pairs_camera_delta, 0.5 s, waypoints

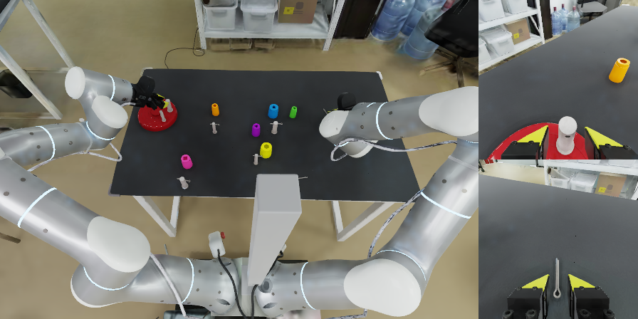R 407 -203 1195, -25 -22 94, 93 -32 17, 18. L -325 -246 1160, 54 -2 84, 63 68 -38, 35. Camera 969, -1 -50 -87

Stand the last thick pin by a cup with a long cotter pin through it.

R: position x=-6 y=-1 z=+22 rotation rx=-0.1 ry=+0.0 rz=-0.1 grip=-11 | L: position x=+14 y=+0 z=+20 rotation rx=-0.1 ry=+0.0 rz=+0.4 grip=+1
